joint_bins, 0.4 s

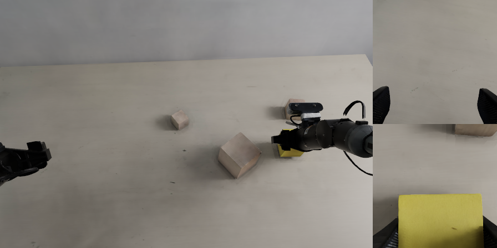R joints 1 101 -45 -2 15 1, 356 -308 56, 40 -1 -92, -2 -100 0, 59. L joints 9 56 -33 0 29 1, 261 356 218, 68 14 -72, 21 -98 0, 86. Camera 5 9 726, 53 -2 -85, -3 -100 0

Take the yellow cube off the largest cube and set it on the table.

128 135 131 126 118 130 65 128 128 128 128 128 128 219
